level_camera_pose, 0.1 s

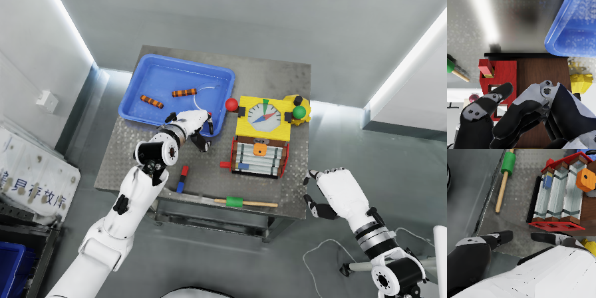R 192 670 190, -51 80 32, -12 -43 90, 22, tips -5 115 211, -5 154 203, -15 117 145, -33 120 143, -51 125 142. L -37 715 352, 76 64 -9, 12 -1 99, 19, tips 86 105 176, 87 155 180, 74 120 126, 90 120 117, 107 125 111. Camera 799, 0 91 41, 100 0 0
R548667298449580532488457590022t500500500i500500500m500500500r500500500l500500500 L491679338576564491512499599019t500500500i500500500m500500500r500500500l500500500

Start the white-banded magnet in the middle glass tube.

R548667298449580532488457590027t500501500 L483684350574567493510500599026t500501500
